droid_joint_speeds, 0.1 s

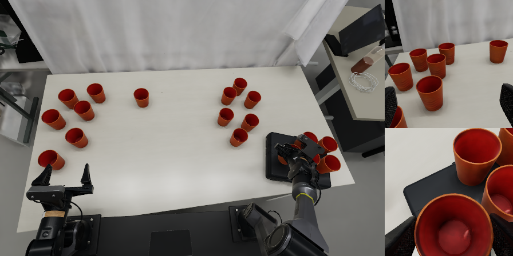R joints -44 65 -27 0 13 0, 222 -490 156, 53 -45 -72, -65 -76 -1, 68. L joints 0 -1 0 4 18 2, 180 305 201, 98 2 -21, 1 -100 -9, 100. Camera -1 2 865, 43 -13 -90, -7 -99 11

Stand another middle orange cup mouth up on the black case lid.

[-0.02, 0.13, 0.15, 0.02, -0.28, -0.04, 0.73, 0.00, 0.00, 0.00, 0.00, 0.00, 0.00, 0.00]
